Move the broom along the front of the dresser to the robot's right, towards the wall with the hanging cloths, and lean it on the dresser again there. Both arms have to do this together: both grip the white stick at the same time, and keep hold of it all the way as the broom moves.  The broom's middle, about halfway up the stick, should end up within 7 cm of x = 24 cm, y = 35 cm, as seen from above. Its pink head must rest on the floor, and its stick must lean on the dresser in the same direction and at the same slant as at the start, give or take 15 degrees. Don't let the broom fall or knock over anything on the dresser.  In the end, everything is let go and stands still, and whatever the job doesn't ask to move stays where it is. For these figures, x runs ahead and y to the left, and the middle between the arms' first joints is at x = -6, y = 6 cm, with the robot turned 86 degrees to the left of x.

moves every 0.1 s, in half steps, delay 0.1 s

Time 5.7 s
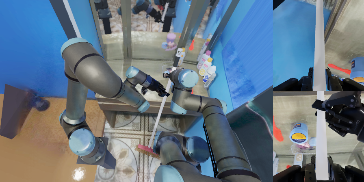C556 R557672391501574567401493510025 L556705378579561492490526596026

R620500490 L620500488
R612500489 L612502487
R590502493 L590504491
R576502494 L576504492
R551504499 L550504497
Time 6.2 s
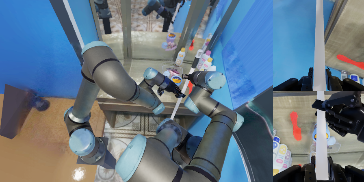C556 R582672389502574567401493510025 L581705376579561492490526596026

R535506500 L534506498
R514504501 L514506499
R506502501 L506504499
L502502498
hold
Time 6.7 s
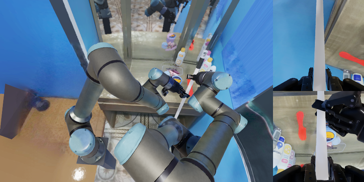C556 R587673388502574567401493511025 L587706376579561492490526596026

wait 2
R501508504 L500510502
R501516508 L501518506
R502524512 L502526510
R503526514 L502528512
R503524514 L502524510
R502520512 L501520508
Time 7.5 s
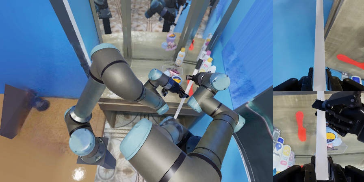C556 R588677391502574567401493510025 L588710378579561492490526596026

R501512508 L501514506
R501510504 L501510504
R500504502 L500506500
L500504498
hold
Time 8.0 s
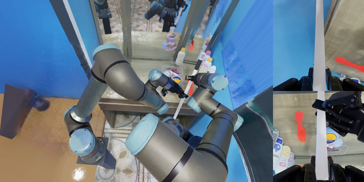C556 R588679392502574567401493510025 L588712379579561492490526596026

hold
R500500500500500500540 L500502498500502500540
R500500498500500500540 L498500498500502500540
R500498498500500500540 L498500498500502500540
R500498498500500500540 L496500501500498500540
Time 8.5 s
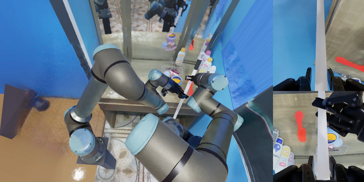C556 R588679392502574567401493510041 L588712379579561491491526596040

R499494494500500500540 L492494501500500500540
R500488490500500500526 L488490502500500500529
R499470474500500500514 L470472504500500500516
R499454462 L452460505
R498436445 L434444508
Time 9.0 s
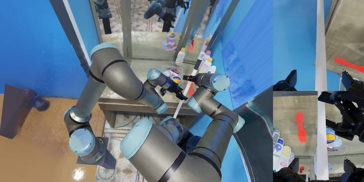C556 R588676389502574567401492511087 L584711379578561491491526596087

R499432441 L430440509
R501442449 L442448507
R499458464 L458462506
R499480484 L480480502
R499490494 L490490502
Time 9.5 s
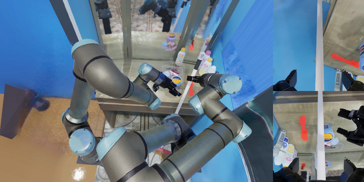C556 R588664378502574567401493511087 L572701381578561491490526596087

L498496500
L500496500
hold
hold
hold
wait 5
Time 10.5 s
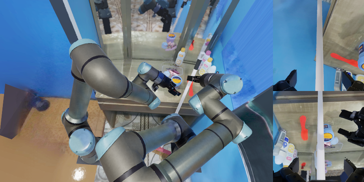C556 R588664378502574567401493511087 L571700381579561491491526596087

hold
hold
hold
hold
hold
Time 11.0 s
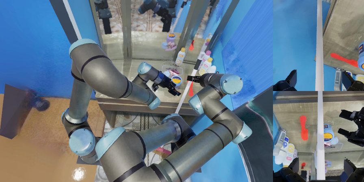C556 R588664378502574567401493511087 L571700381579561491490526596087

hold
hold
hold
hold
hold
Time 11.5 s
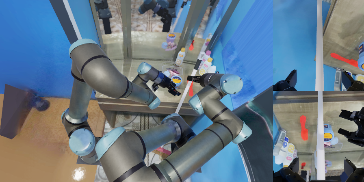C556 R588664378502574567401493511087 L571700381579561491490526596087

done
